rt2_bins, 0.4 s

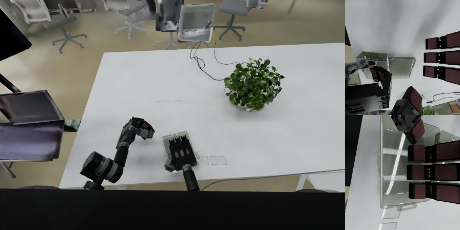R 446 5 36, 28 78 -56, 79 -52 -33, 8, tips -18 94 159, -31 96 127, -37 118 106, -35 139 83. L 541 139 151, 61 -79 12, -46 -22 86, 59, tips -23 -98 157, -25 -154 168, -29 -180 146, -28 -198 118. Base. Camera 110 -2 948, 57 3 -82, 2 -100 -2

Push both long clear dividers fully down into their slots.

0 129 126 127 128 127 128 240 128 128 128 128 128 128 128 128 128 128 128 128 128 128 128 128 128 128 133 128 128 128 128 128 128 128 128 128 128 128 128 128 128 128
